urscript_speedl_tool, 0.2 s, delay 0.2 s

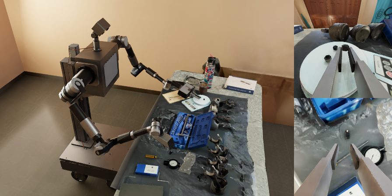R 120 1228 1234, 24 94 25, 71 1 -70, 21. L 431 1252 1837, 81 24 -53, -55 0 -84, 11. Base. Head 0 43. Camera 1304, 0 56 83, 100 0 0

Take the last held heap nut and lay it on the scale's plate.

speedl(in_tool([0.000, 0.000, 0.000, 0.00, 0.00, 0.00]), a=5) # right
rq_move(187) # right
speedl(in_tool([-0.007, 0.000, 0.002, 0.02, 0.01, -0.03]), a=5) # left
rq_move(178) # left
set_base([0.000, 0.000, 0.00])
set_head([0.00, 0.00])
